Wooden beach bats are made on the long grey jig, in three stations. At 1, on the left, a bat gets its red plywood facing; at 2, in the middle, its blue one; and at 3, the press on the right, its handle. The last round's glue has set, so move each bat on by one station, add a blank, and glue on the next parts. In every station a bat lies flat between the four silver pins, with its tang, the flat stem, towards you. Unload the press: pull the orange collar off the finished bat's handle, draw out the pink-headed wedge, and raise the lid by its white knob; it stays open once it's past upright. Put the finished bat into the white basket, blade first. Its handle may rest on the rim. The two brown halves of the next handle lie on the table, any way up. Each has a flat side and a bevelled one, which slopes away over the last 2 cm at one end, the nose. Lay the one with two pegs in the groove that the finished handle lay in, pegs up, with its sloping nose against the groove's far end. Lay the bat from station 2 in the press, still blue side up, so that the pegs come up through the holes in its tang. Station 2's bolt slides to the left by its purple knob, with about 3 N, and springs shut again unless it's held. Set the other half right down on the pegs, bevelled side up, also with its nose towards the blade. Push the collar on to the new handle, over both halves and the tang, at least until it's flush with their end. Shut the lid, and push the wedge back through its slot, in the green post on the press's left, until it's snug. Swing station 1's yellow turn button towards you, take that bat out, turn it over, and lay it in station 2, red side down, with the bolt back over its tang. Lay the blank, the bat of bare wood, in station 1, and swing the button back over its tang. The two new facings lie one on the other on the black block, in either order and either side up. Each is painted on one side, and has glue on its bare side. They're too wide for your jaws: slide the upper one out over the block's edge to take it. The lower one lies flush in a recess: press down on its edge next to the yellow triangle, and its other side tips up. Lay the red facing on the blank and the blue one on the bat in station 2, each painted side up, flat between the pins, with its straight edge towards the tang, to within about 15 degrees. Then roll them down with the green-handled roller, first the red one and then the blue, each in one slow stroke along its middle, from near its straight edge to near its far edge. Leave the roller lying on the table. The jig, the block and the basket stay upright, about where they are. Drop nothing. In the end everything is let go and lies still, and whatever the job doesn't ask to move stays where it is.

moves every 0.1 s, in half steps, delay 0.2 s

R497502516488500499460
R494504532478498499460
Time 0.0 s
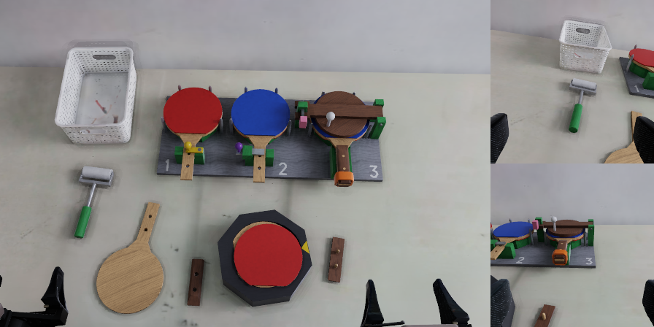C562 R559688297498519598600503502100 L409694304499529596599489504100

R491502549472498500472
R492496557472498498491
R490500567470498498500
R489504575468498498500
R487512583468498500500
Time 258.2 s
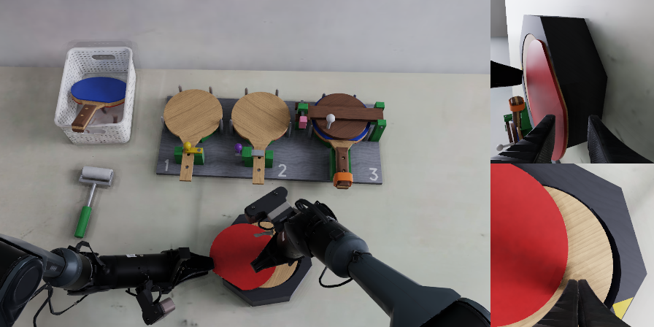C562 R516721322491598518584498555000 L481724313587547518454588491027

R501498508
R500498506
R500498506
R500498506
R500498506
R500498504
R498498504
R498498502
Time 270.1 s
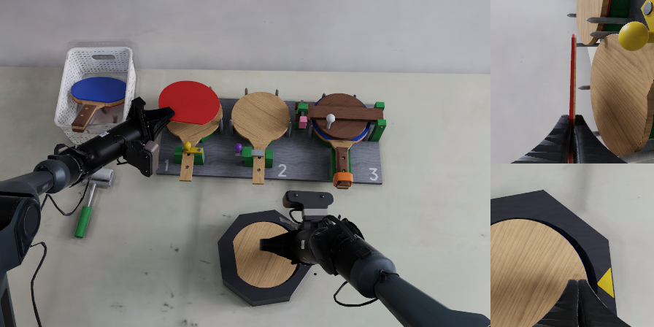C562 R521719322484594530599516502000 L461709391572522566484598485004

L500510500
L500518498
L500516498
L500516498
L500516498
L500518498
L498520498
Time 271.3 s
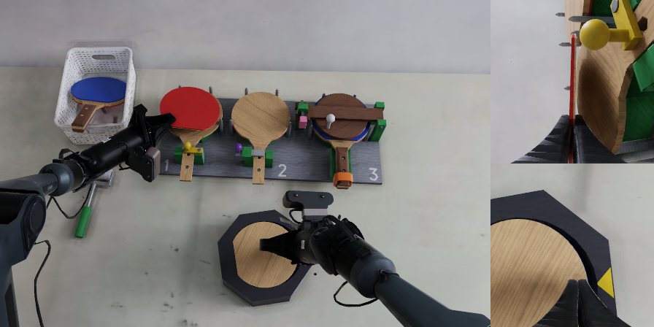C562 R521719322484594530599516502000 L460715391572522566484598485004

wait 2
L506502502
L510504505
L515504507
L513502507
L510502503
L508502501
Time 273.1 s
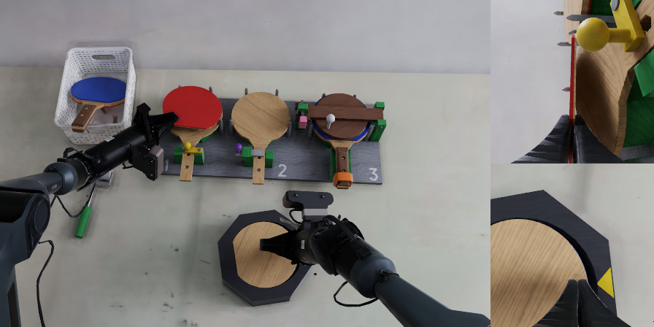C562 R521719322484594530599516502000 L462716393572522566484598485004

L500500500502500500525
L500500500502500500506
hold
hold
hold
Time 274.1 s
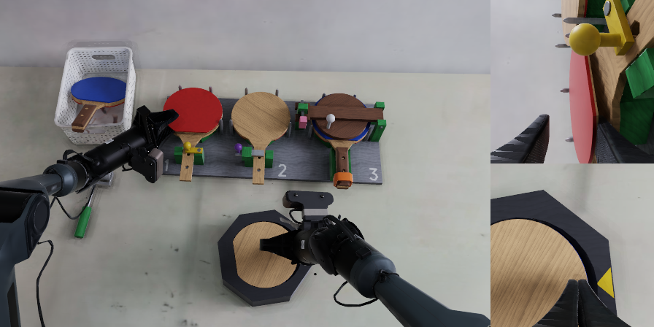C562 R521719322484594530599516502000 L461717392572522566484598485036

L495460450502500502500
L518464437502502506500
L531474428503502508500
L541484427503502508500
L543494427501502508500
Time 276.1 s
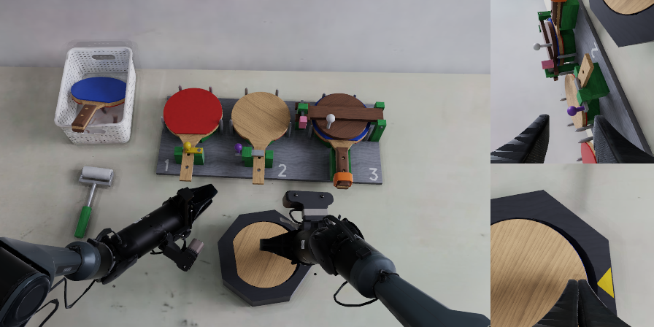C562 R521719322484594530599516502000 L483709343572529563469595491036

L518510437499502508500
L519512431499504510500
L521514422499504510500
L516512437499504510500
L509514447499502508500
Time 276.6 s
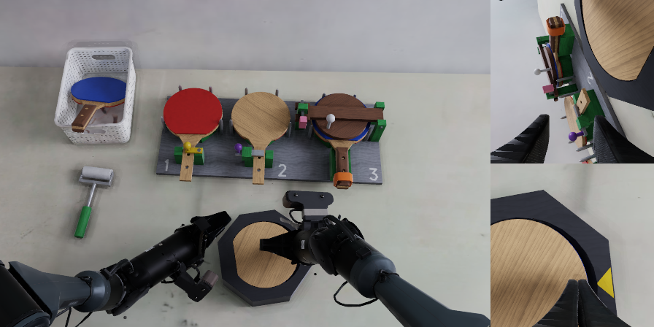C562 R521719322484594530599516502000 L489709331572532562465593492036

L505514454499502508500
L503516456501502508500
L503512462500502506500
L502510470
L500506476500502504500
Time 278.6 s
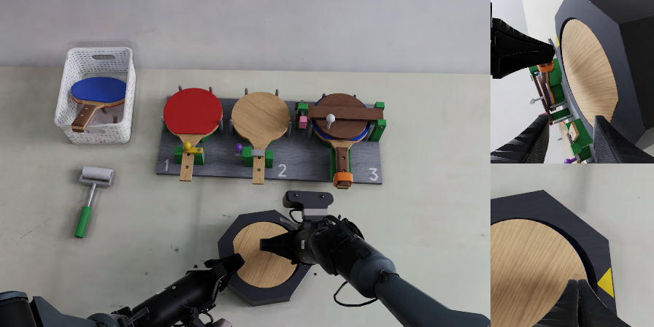C562 R521719322484594530599516502000 L494713313572538559457590494036

hold
R498514502 L500502500500500500487
R498530502 L498502500500500500487
R498536502 L498502500500500500493
R498540502
R498534500
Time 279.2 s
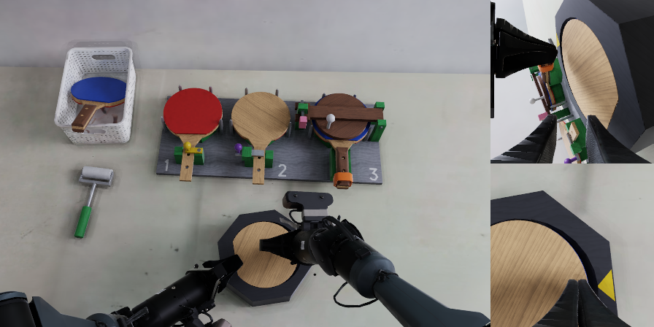C562 R521720322484594530599516502000 L494713312572538559457590494024

R498530500
R498522500
R500516500
R500510498
R500510498
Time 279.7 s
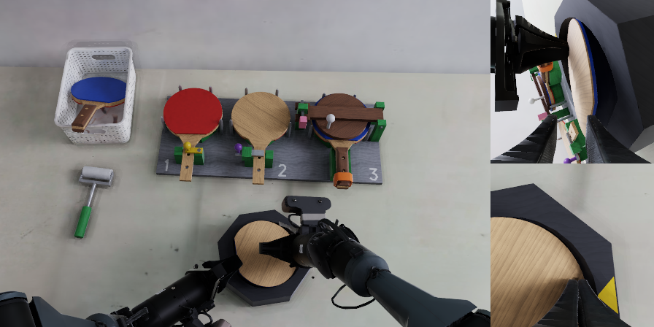C562 R521725323484594531599516502000 L494713312572538559457590494024

R500510498 L511506509
R500510498 L517510515498498500500
R500508498 L523512518
R500506498 L521506517
L517508517
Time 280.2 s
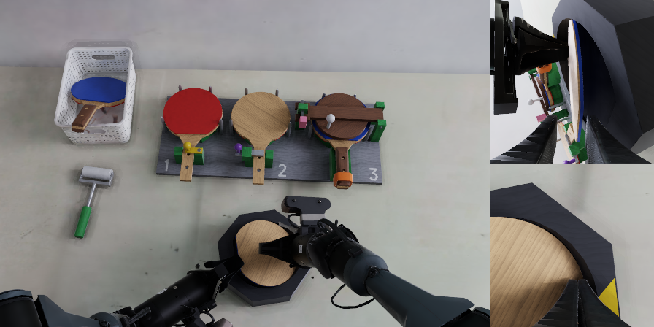C562 R521725323484594531599516502000 L495714313571538559457590494024

L515508517
L515508517498498500500
L517508517
L517510515
L515510513
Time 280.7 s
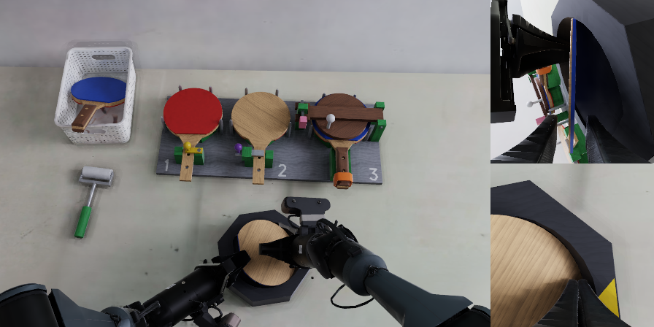C562 R521726323484594530599516502000 L498716315571538559457590494024

L511506509
L507504508
L505502508
L504502506
L504502506
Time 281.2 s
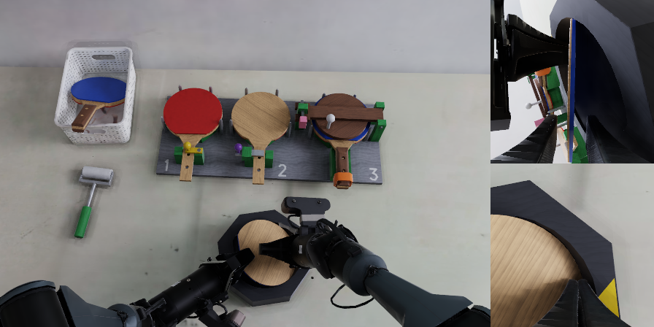C562 R521726323484594530599516502000 L499717317571538559457590494024

L504502504
hold
hold
hold
hold
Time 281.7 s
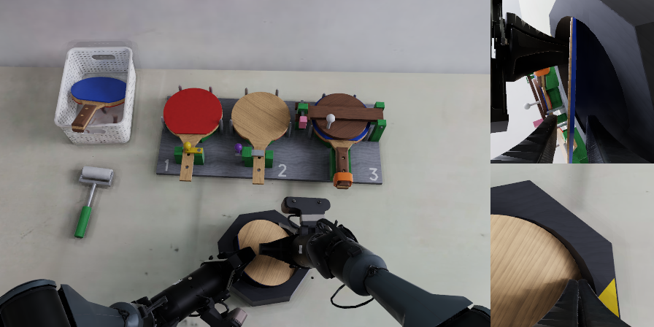C562 R521726323484594530599516502000 L500717317571538559457590493024

L500500500500498500476
L500500500500498500476
L500500500500500500488
hold
hold
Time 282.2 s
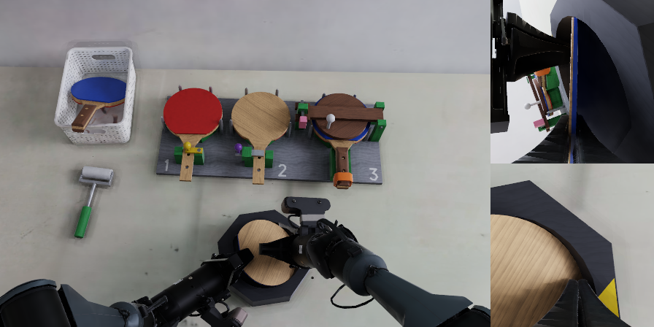C562 R521726323484594530599516502000 L500717317571538559457590494004

hold
R508476501 L494484498
R514452503500500498500 L490470499
R528434504500502496500 L486456497
R537422512 L482448497
R529442510 L484462497
R516464507 L488478499
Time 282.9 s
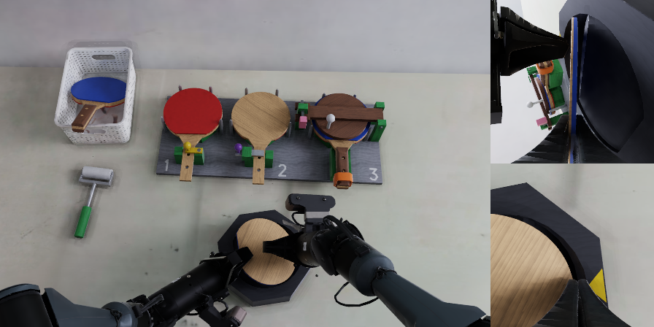C562 R524721322486595528599515500000 L500713317571539559457590492004

R504480506 L492490501
R500482506 L492494501
R501482508 L492492501
R500486506 L494492500
R500492504 L496492500
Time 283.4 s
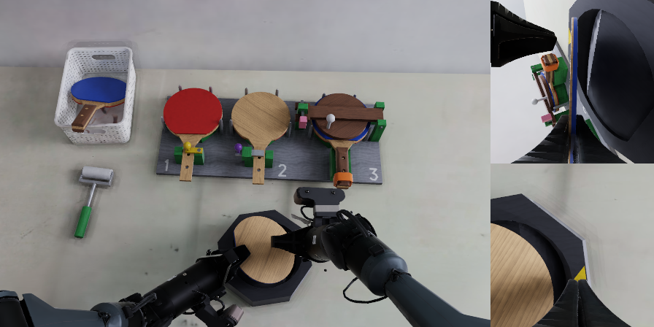C562 R526717323487595529599514501000 L498710317571539559457590492004

R500496502 L498494500
hold
hold
hold
hold
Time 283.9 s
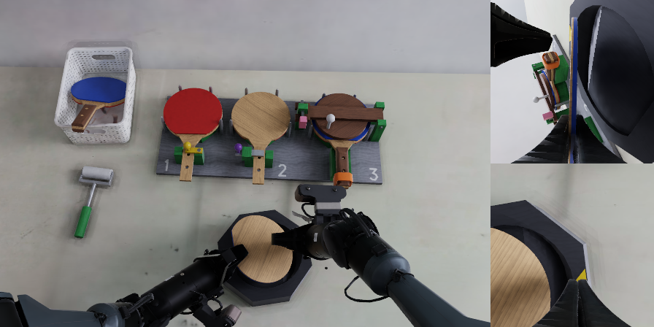C562 R526715323486594530599514501000 L498710317571539559457590493004

R496488502498510504526
R494474502497518508526
R490464503493526513518
R490460501491530515500
R490460501489532517500
R492460501489532517500
R492460501489532517500 L508488505509510511497
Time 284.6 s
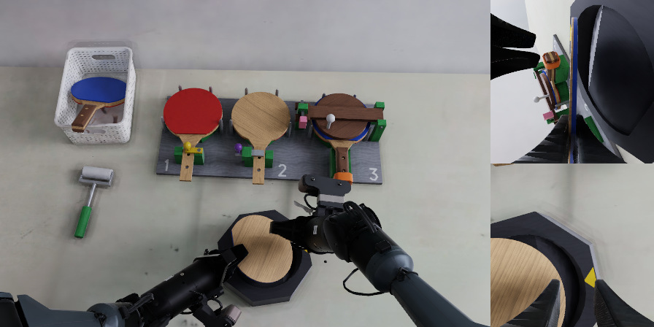C562 R525709324484594529597520489025 L498710317571539559457590493004

R492460501491532517500 L517478511515520521497
R492460501491532515500 L519472517520526529497
R492460501489530515500 L521470517522528531497
R492460501489530517500 L517470517522528533497
R492460501489530517500 L515472515524528534497
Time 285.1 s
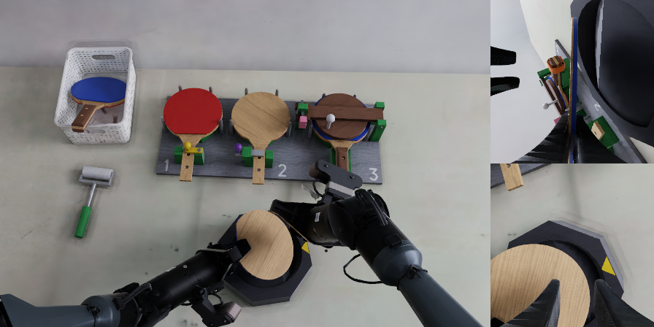C562 R523701325480594527590529468025 L499706319572541556448585505004

R492460501489532517500 L513474515524528534497
R492460501489532517500 L513474513524528534497
R492460501489532517500 L513476513524526534497
R492458499489530517500 L513476513526524536497
R492458499489530517500 L513478511526522536497
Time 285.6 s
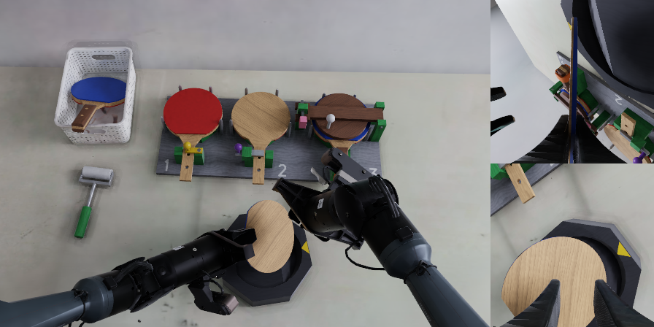C562 R521692326475593526579535449025 L502701321573548548434569530004

R492458501489530517500 L513480509526522536497
R492460501489530517500 L513482507528520536497
R492460501489530517500 L515484507528518534497
R496474498491522511500 L515484507530516534497
R498486498494514506500 L515484507530518534497
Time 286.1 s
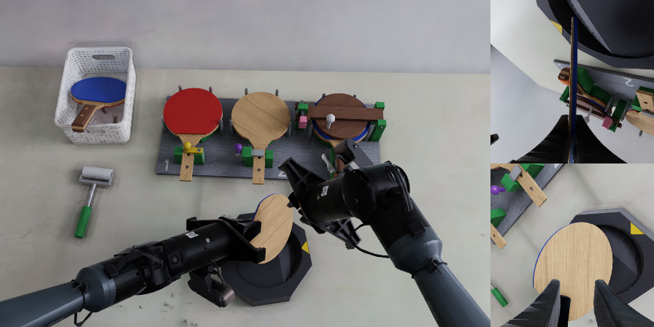C562 R519683326470592526563539433025 L504697324568556546427545552004

R500498498496506502500 L515488507532516536497
L514492505534516536497
L514496505534514536497
L513500507534512536497
L513500509534510534497
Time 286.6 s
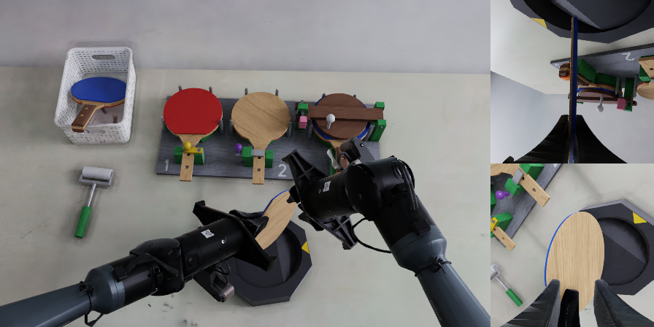C562 R519680326469591525557540428025 L506693325562560551429516568004

L513500511536510534497
L513498511536510532497
L513496511538510532497
L515494509538510530497
L515492509538508530497
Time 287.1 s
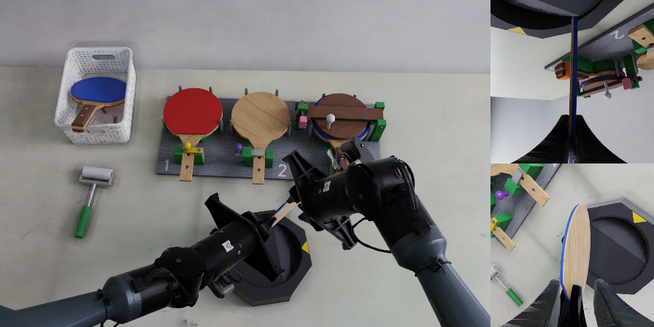C562 R519680326469591525556539427025 L509692325555559558437484576004

L513494509529506520497
L507494510519502513497
L505496510510498505497
L503498508506496504497
L502498506504496502497
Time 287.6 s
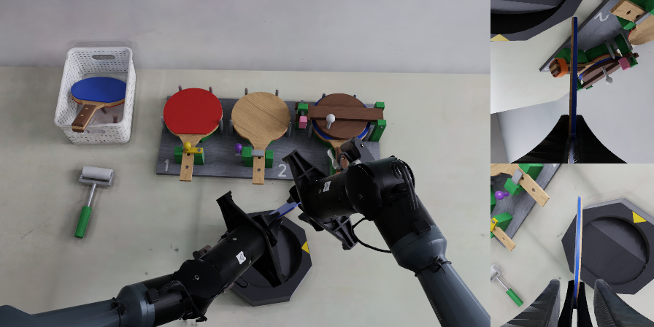C562 R519680326469591525556539427025 L511692326552556565446463576004

L502498506504496502497
L500498506
L500500504
hold
hold
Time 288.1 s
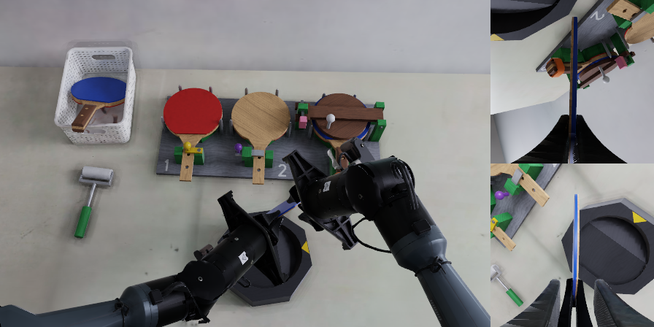C562 R519680326469591525556539427025 L511691326551555566445461574004

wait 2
R494512504
R490524507
R487530511
R489528509
R490526507
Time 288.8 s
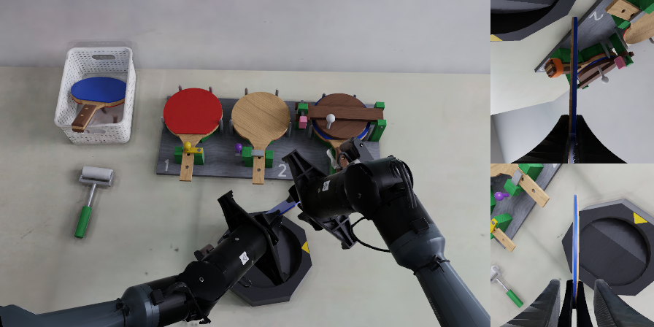C562 R519682327469592525556539427025 L511692327551555567445461574004

R490524505
R488524503
R488524503502500500500
R488524505
R490524505
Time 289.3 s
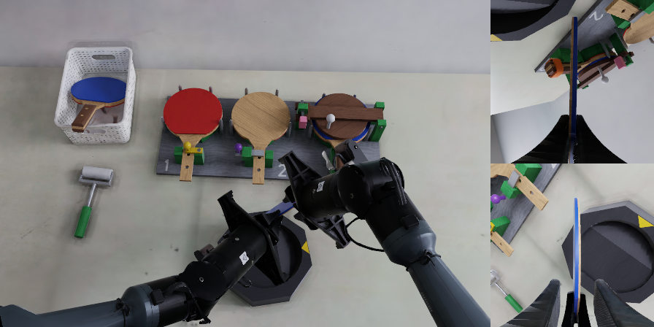C562 R517685328469591525556539427025 L511692327551555567445461574004

R494518502
R496514500
R496510500
R496508500
R496508498
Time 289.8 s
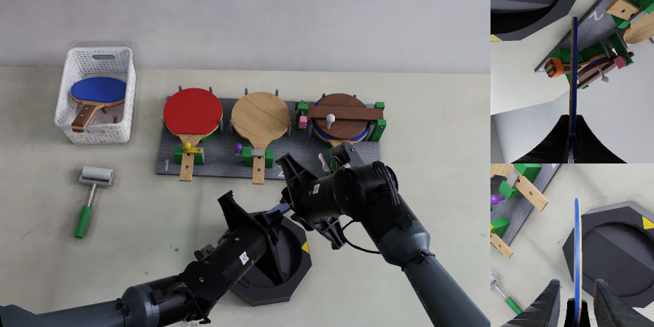C562 R516688329469591526555540427025 L511692327551555567445461574004

R496508498
R498506498
R500504500
hold
hold
R500502500500502500474
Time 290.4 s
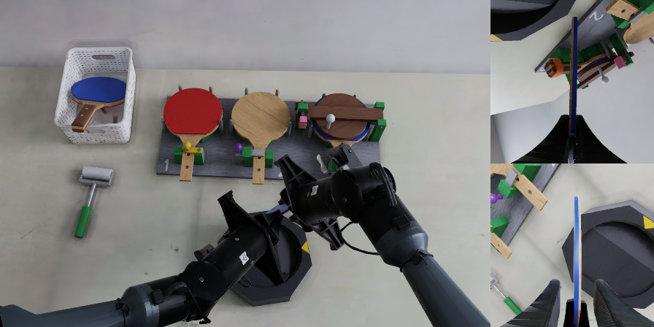C562 R516688329469591526555540427025 L511692327551555567445461574004

R500500500500502500474
R500500500500500500487
hold
hold
hold
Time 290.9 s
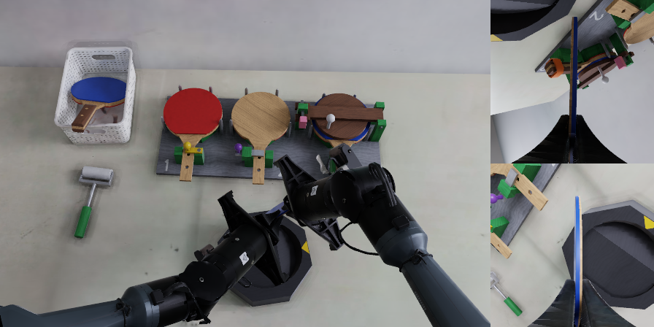C562 R516689329469591526555540427004 L511692327551555567445461574004

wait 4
L500498500500500500539
L500498500500500500539
L500498500500500500529
L500500500500500500510
hold
hold
hold
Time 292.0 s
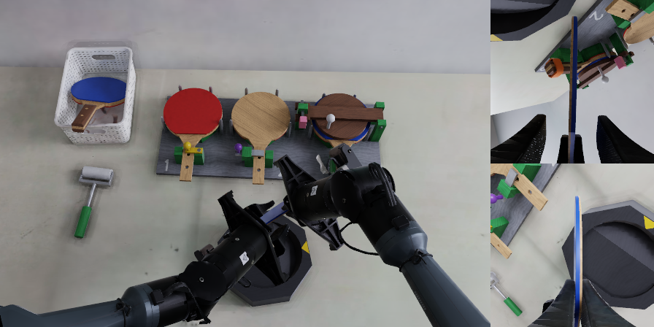C562 R516689329469591526555540427004 L511692327551555567445460574041

L483484481498498500500
L465470460
L467472462
L460482475492494497500
L453492485485488491500
R498504530510506501497 L450502497479484485500
R494506561522512505497 L452508507477480480500
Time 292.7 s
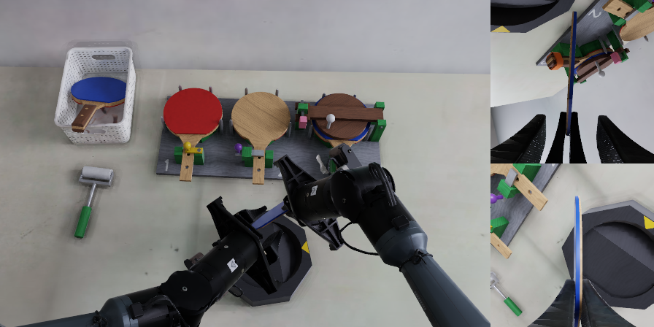C562 R516689329469591526555540427004 L507686321551554567443464574041

R495506569526514504497 L463510512479482481500
R495504580530516506497 L465510510476482478500
R496504586534516506497 L465510510476482476500
R497502574530514504497 L468510508479484479500
R497502578532514506497 L469510510478482477500
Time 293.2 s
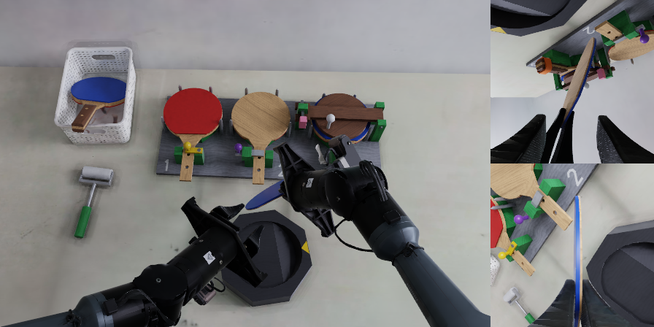C562 R515690339469586540548551428004 L499686323549557566430480569041

R498502584534514506497 L467510510476480476500
R497502574530512506497 L470510508478482477500
R497504576533512508497 L468510508478482477500
R495504582537512510497 L466512508476480476500
R497502570531510508497 L470510506478482477500
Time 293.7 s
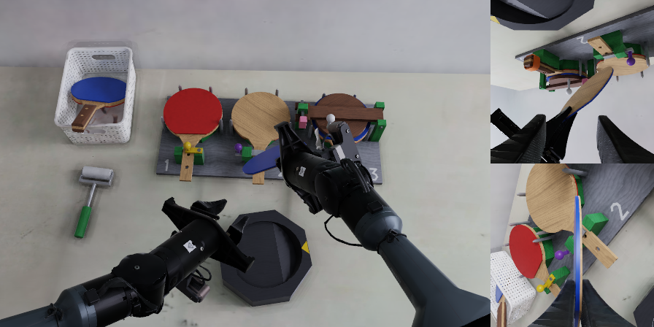C562 R514692355471575559538566435004 L493687326549558565420500560041

R493506573533506512497 L470512506478480475500
R491510577537504514497 L466512506476478474500
R494508567533504512497 L472512506478482477500
R497512568535502516497 L468512506478482475500
R495514575537500520497 L466512506476478472500
